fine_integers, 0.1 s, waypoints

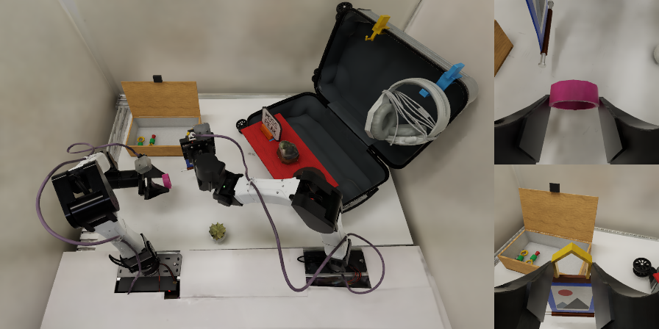R 338 149 265, 95 29 7, 30 -95 -4, 44. L 263 274 101, 27 -90 -33, -95 -31 7, 56. Camera -180 5 950, 52 -2 -86, -2 -100 2
33843,14948,26541,-19693,-2574,-21076,4354,26297,27355,10118,17331,-11900,11587,5559

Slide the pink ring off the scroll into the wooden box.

33949,14678,27791,-19723,-2548,-21039,0,27320,27283,10508,17369,-11846,11546,1526
